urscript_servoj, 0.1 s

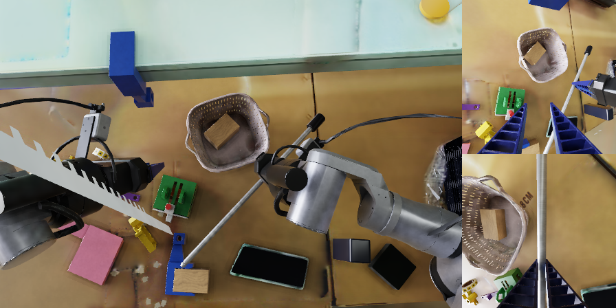R joints -62 -49 57 -110 -58 77 27, 395 -80 123, 29 15 -94, -67 -67 -31, 12. L joints -77 94 -69 -128 91 41 31, 392 153 272, 43 -45 -79, -8 -88 46, 35. Camera 253 2 924, 24 0 -97, 0 -100 0
servoj([-1.0800, -0.8554, 0.9907, -1.9267, -1.0164, 1.3392, 0.4672]) # right
rq_move(226) # right
servoj([-1.3456, 1.6443, -1.2081, -2.2260, 1.5869, 0.7140, 0.5402]) # left
rq_move(169) # left

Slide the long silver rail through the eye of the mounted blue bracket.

servoj([-1.1119, -0.8145, 0.9989, -1.8752, -1.0283, 1.2822, 0.3255]) # right
rq_move(255) # right
servoj([-1.1539, 1.5919, -1.1334, -2.0670, 1.7949, 0.6292, 0.8031]) # left
rq_move(171) # left
